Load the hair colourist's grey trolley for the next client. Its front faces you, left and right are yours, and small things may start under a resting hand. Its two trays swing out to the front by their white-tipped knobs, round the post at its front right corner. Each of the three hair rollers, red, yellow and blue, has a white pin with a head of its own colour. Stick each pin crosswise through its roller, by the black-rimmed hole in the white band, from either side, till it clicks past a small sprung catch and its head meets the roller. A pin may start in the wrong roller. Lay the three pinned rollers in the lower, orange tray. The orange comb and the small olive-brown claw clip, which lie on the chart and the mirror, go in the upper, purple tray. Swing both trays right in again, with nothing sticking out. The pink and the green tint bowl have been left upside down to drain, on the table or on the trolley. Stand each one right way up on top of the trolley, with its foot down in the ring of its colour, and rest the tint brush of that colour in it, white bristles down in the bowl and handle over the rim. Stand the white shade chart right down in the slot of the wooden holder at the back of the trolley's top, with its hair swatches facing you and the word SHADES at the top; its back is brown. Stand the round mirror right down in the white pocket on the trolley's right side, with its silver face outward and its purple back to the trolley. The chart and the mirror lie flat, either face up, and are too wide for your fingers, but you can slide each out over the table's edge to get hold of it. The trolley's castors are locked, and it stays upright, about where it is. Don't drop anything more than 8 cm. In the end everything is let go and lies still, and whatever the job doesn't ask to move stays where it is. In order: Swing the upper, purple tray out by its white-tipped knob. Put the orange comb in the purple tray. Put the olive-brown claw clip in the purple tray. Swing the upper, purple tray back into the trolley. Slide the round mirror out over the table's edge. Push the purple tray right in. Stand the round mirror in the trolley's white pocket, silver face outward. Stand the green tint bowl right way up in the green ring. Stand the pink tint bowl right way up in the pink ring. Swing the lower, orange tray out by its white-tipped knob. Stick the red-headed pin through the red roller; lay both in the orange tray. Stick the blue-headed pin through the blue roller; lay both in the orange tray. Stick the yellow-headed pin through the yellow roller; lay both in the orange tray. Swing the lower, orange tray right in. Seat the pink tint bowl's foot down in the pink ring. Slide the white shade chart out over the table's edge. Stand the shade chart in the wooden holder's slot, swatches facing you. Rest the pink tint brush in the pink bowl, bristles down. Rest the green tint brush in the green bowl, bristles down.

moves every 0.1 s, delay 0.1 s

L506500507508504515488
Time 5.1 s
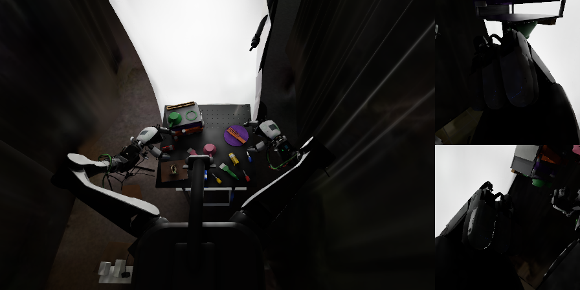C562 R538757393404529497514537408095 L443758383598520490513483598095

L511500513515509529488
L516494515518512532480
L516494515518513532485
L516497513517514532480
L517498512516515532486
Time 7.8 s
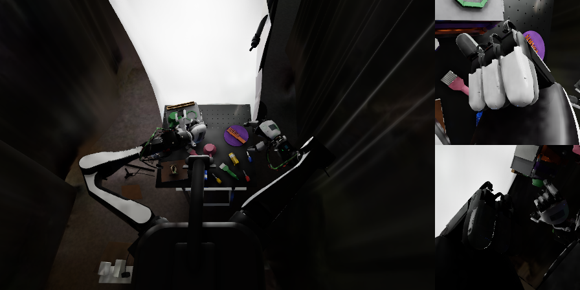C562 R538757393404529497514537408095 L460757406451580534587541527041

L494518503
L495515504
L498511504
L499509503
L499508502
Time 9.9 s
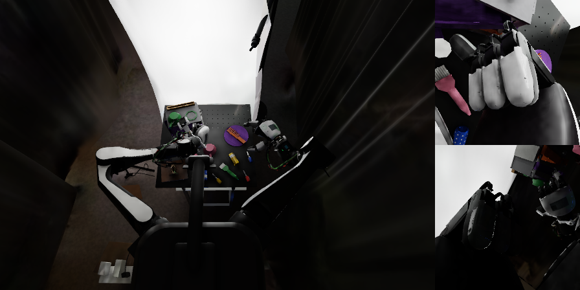C562 R538757393404529497514537408095 L461767401443582512571541557020

L516500490501482502500
L516500491500482502500
L517500491500482502500
L518500493500482502500
L518500493500481502500
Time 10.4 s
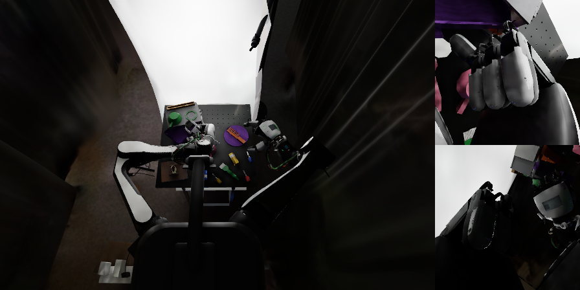C562 R538757393404529497514537408095 L468767397442581493548542577020

L518500495500481501500
L519500496500481501500
L520500497500481501500
L520501498499481501500
L519501499499483501500
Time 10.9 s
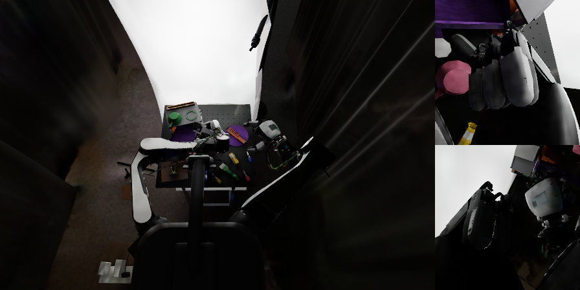C562 R538757393404529497514537408095 L476767395447581473519542589020

L516500500500486501500
L513500500500488501500
L509501500500493500500
L508501501500494500500
L508500501500493500500
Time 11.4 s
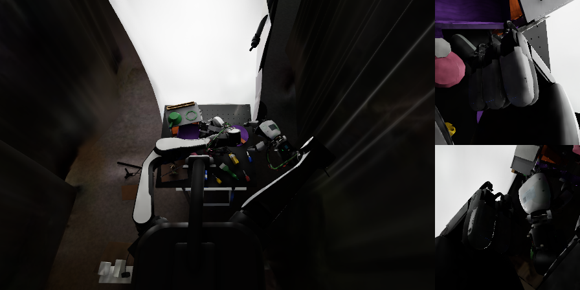C562 R538757393404529497514537408095 L481767395452580464502542591020

L508500502500492500500
L509501502500491500500
L507501501500493500500
L505500501500497500500
L503500500
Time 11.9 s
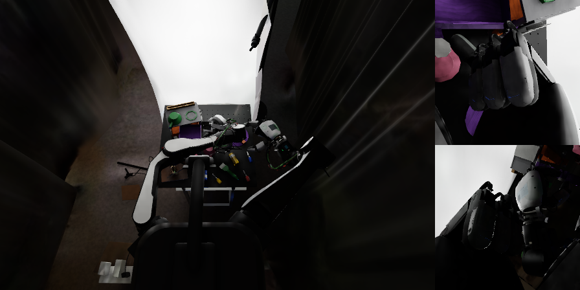C562 R538757393404529497514537408095 L484767396457580458491542590020

hold
hold
hold
L501501501500500499522
L500501500500500500522
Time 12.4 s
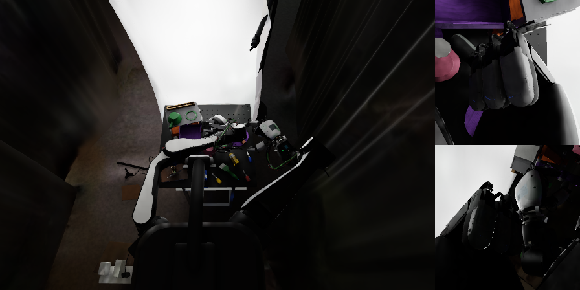C562 R538757393404529497514537408095 L484767396457580458490542590021

R497508506494513490488 L495483498499501499514
R493515511487525480488 L491466496499502499509
R489514510482530479481 L470468489499505496506
R488510510483532480486 L453477482499507494505
R484511509483532483480 L439487478498509493500
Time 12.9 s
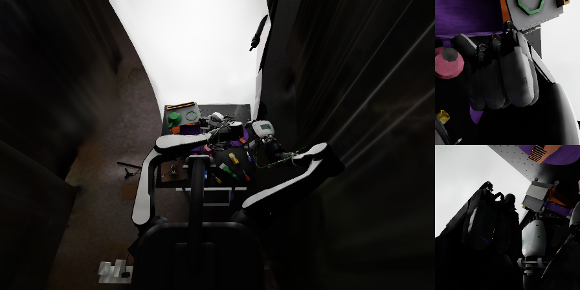C562 R537765398425562523489523403077 L478756392458582461500543590031

R480517509481535482485 L433493476497508493500
R474524509478538479479 L434492477497509492500
R467530506474541476485 L436492478497510491500
R460534503471541474480 L438494479498511490500
R455533503471541473485 L439497479498511490500
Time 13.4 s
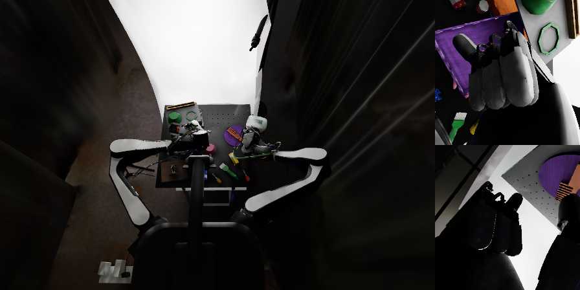C562 R539771406466585540448518417048 L451754380460585464523547585032

R459524499478528480491 L438502478496513488500
R464515496485518487500 L436507477495515485500
R468508495492507496500 L438519480494520481500
R479504497 L439529483493524476500
R494501499 L455523488496515481500
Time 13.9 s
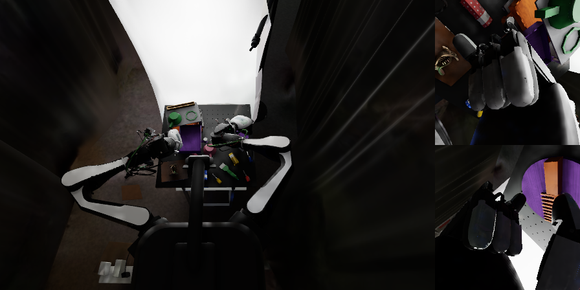C562 R528777406489596528432513428040 L429759372463588469562547563032

L468510493500500486500
L481500499501493494500
L494499500501497499500
hold
hold
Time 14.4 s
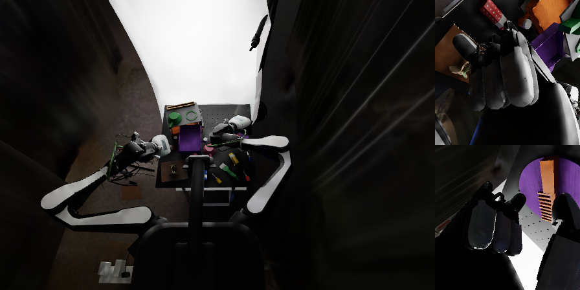C562 R529777406490596528431514428040 L421762370475592469567540563032

hold
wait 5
R500508502
R500514503500501500500
R498516504
R496516502499501500500
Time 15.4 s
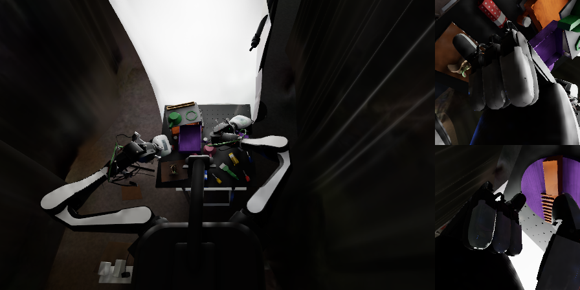C562 R530780408491595529430515430040 L421762370475592469567540563032

R496513502
R496510501
R497510501
R497508501
R497508500500500500488
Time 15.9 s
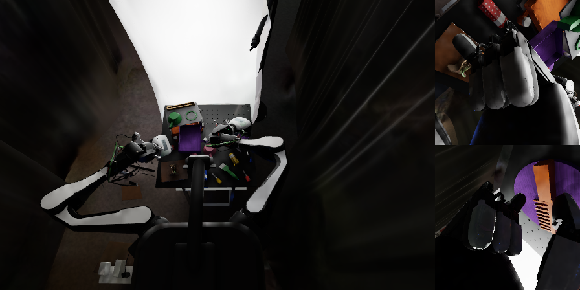C562 R529784409492596528429514431040 L421762370475592469567540563032

R497508500500500500488
R498507499500499500492
R498504499500499501471
R498502499500499501473
R499501499500500500485
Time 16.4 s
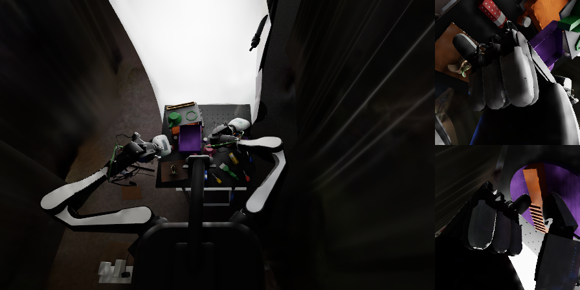C562 R529786409491595529429514431016 L421762370475592469567540563032

R499501500500500500488
R499501500500500500488
R499501500500500500488
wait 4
R498483498503496501490 L523510494509514498516
R497465496507492502490 L546520488519528497516
R499464493515483504490 L549523481513532493520
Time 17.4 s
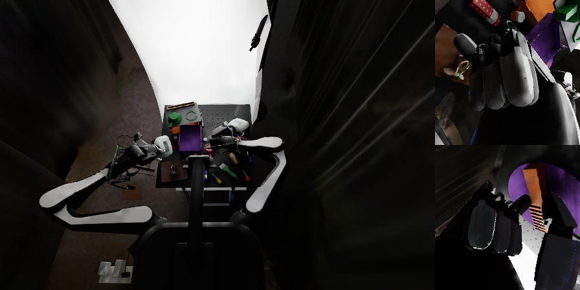C562 R526783407488595530434514426016 L428765370474595484575530559039

R503469493524477506490 L544521483507536492516
R505476488525472506490 L538525482496536489514
R505479485524470505490 L534526486494545492510
R500476488524467505490 L524522489494538495508
R497476489523465504490 L513519488494528499506
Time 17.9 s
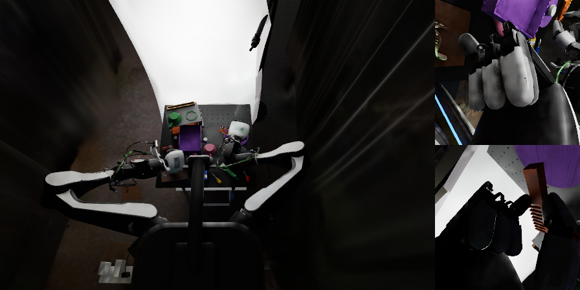C562 R520770403450570551468540414016 L445772365485599499597515517052

R495479491519464501490 L503512493498514502505
R493481494517465498490 L500504500500504501500
R490483497515463496490
R487484499514462495490 L500501502
R484486501513462493490
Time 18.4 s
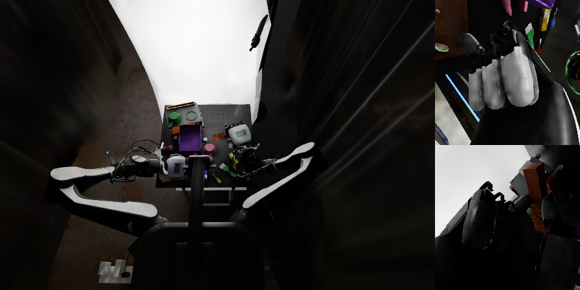C562 R510763397419554522519561423016 L445775362483598498598517504053

R481488503512462491490
R473489505511462489490
R468489508511462487490
R457491510509464483490
R449494511509465479490
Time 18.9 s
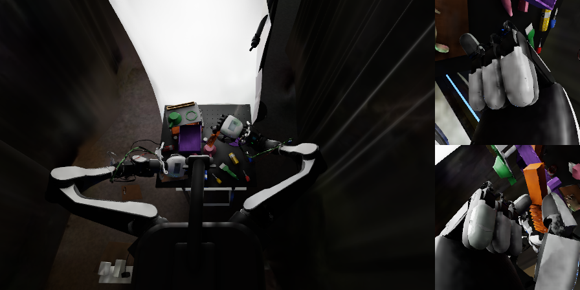C562 R496758396429566477569561460016 L446776363483598498598517504053

R439495514509470474490
R430495516510472470490
R436496516511481472490
R442496515511487476490
R449496512511491481490
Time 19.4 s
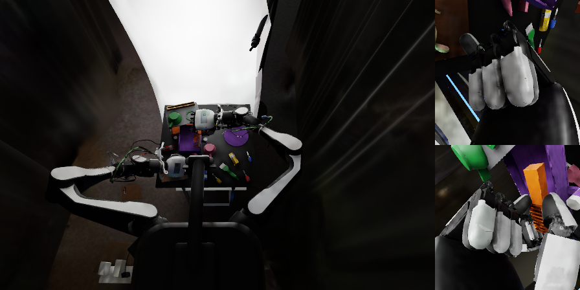C562 R473757400471589465596529493016 L446776363483598498598517504053

R456497508509492484490
R473498504506495491490
R487498502504497497490
R496498501
R502498503
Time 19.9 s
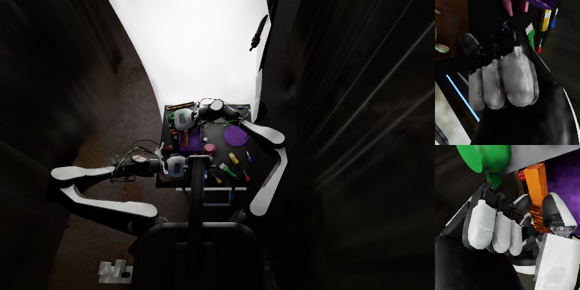C562 R462757401486594470599515502016 L446776363483598498598517504053

R502498503
R502498503
R501499502
R501499502
R501499502
R501499502
R501499502
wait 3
R500507499501501499490
R500512498503502498490
R500514497503502497490
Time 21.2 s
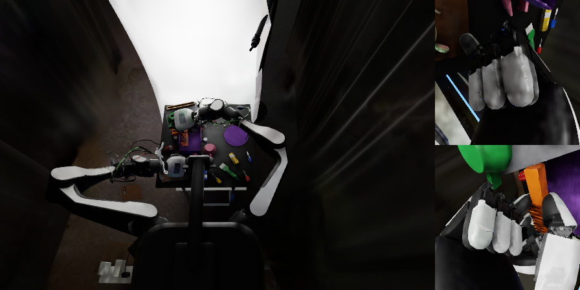C562 R461757400486595472599515501016 L446776363483598498598517504053

R500510498502502498490
R501509498
R501509498
R500510497
R499510495
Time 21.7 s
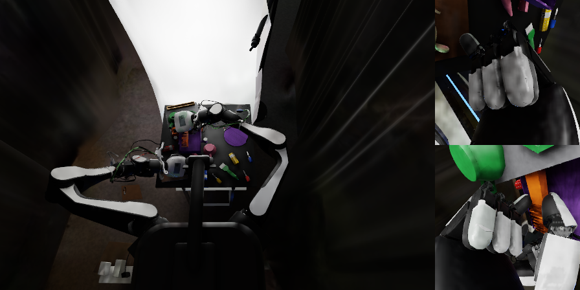C562 R462761402487596476599513499016 L446776363483598498598517504053

R498511494
R497509494
R497506493
R496503493
R495502493
